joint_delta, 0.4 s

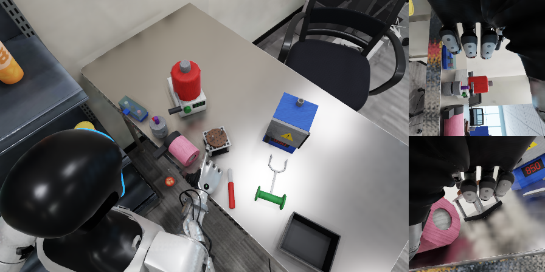R joints 1 -14 32 -13 -47 25 -29, 271 -83 28, 55 68 -49, -83 46 -31, 89, tips -6 -46 137, -10 -167 128, 15 -88 86, 26 -92 78, 38 -100 70. L joints 45 21 29 -34 -39 -21 -24, 154 188 160, 33 -92 23, 94 31 -12, 91, tips -9 48 127, -13 171 121, 11 95 81, 26 99 78, 41 102 69. Camera 1 -184 781, 43 13 -89, 28 -96 0

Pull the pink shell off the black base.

R501504508499495502497500
